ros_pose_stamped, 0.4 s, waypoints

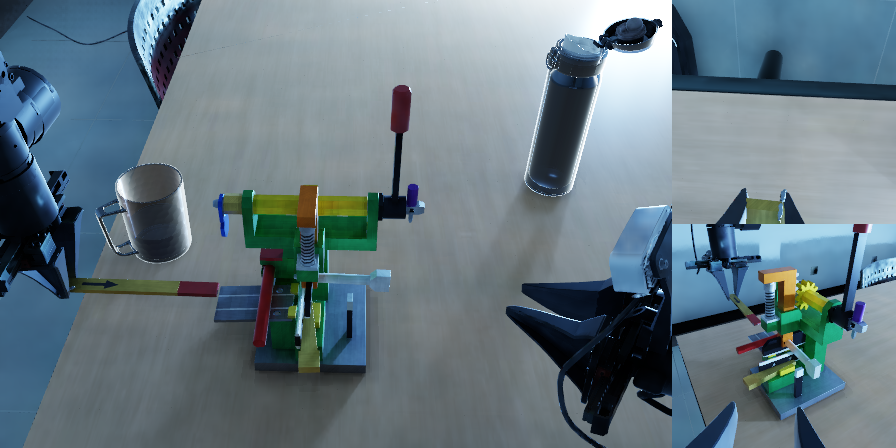R 319 -177 196, 52 85 -12, 85 -52 -5, 27. L 433 259 84, -2 -13 -99, 100 0 -2, 16. Camera -58 -41 600, 75 3 -65, 5 -100 0
right_pose: {position: {x: 0.3187, y: -0.1772, z: 0.1959}, orientation: {x: -0.662, y: -0.352, z: -0.570, w: 0.338}}
right_gripper: {position: 0.0272}
left_pose: {position: {x: 0.4331, y: 0.2590, z: 0.0837}, orientation: {x: 0.706, y: 0.705, z: -0.051, w: 0.038}}
left_gripper: {position: 0.0160}

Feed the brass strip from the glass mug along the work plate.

right_pose: {position: {x: 0.3193, y: -0.1765, z: 0.1954}, orientation: {x: -0.662, y: -0.351, z: -0.570, w: 0.338}}
right_gripper: {position: 0.0280}
left_pose: {position: {x: 0.4356, y: 0.2413, z: 0.0721}, orientation: {x: 0.703, y: 0.709, z: -0.048, w: 0.043}}
left_gripper: {position: 0.0000}
